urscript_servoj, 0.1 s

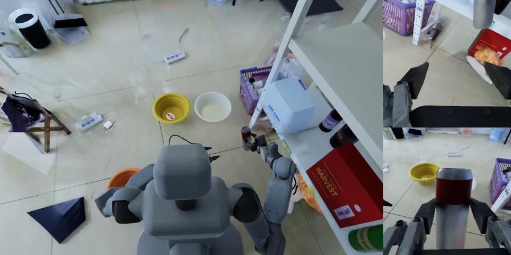R joints -87 66 72 124 14 -40 -56, 415 -343 467, 82 37 -44, 43 -90 3, 52. L joints 48 -58 24 -111 -50 26 4, 368 -166 365, 34 -88 -34, -81 -45 37, 84. Camera -187 -20 1618, 50 -1 -86, -4 -100 -1
servoj([-1.5201, 1.1576, 1.2606, 2.1697, 0.2360, -0.6957, -0.9852]) # right
rq_move(124) # right
servoj([0.8347, -1.0164, 0.4159, -1.9447, -0.8662, 0.4589, 0.0644]) # left
rq_move(44) # left

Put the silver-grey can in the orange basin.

servoj([-1.5303, 1.2363, 1.2113, 2.1947, 0.2470, -0.6437, -0.9384]) # right
rq_move(229) # right
servoj([0.8491, -1.1289, 0.4500, -1.8613, -0.8148, 0.3169, 0.0756]) # left
rq_move(42) # left
